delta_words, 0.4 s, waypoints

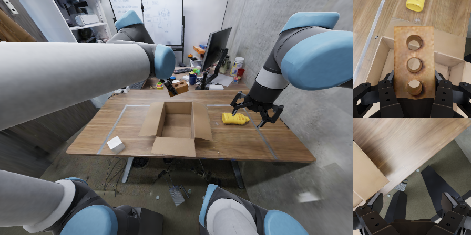R 269 316 288, -2 100 -2, 74 0 -67, 85. L -23 284 471, 45 89 11, 23 0 -97, 48. Camera 615, -1 72 69, 100 2 0

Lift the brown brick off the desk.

R right 0 L right 4 down 1 near 5 tipaway 0 close 40
